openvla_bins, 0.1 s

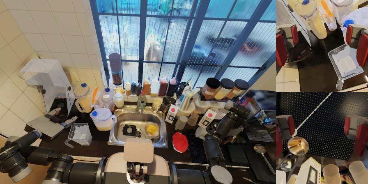R 636 414 1096, -1 69 72, -99 8 -9, 106. L -486 156 924, 4 -19 98, 85 52 7, 105. Camera 1222, 2 -65 -76

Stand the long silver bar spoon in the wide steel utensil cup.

129 133 125 125 135 135 255 128 128 128 128 128 128 255
